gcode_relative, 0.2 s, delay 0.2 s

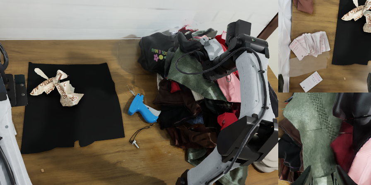R 335 -375 258, 34 -19 -92, 16 -95 26, 28. L 278 279 313, 49 0 -87, 1 -100 1, 98. Camera -102 201 872, 49 -38 -78, -28 -92 27

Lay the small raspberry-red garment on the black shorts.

T1 G91 G1 X-0.5 Y-1.9 Z-0.3 A0.1 B0.1 C0.3 S29.6
